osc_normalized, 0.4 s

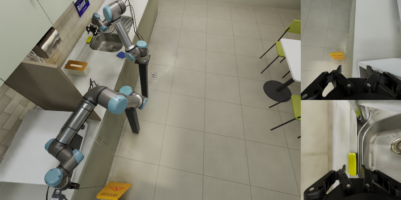R 714 -497 82, 53 1 -85, -85 -1 -53, 58. L 156 1068 197, 15 19 -97, 98 6 17, 88. Camera -353 928 1293, 10 -47 -87, -98 -21 0

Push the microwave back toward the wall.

[0.000, 0.000, 0.000, 0.000, 0.000, 0.000, -0.33, 0.023, 0.009, 0.008, 0.000, 0.000, 0.000, -1.00]
